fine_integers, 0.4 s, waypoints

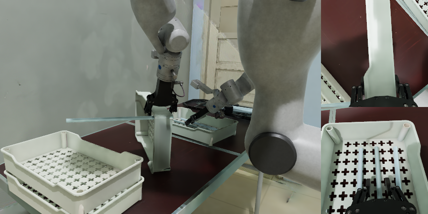R 363 -375 34, 73 -23 -64, -30 -95 -1, 30. L 324 7 182, 31 -30 -91, -75 -66 -4, 57. Camera -20 687 411, 43 -86 -26, -89 -45 0
36329,-37532,3397,27087,-4238,12678,3047,32434,735,18182,26674,-12166,6168,5742

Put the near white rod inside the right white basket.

45327,-33541,8947,28884,-4996,13877,3224,32430,727,18183,26657,-12157,6171,1643
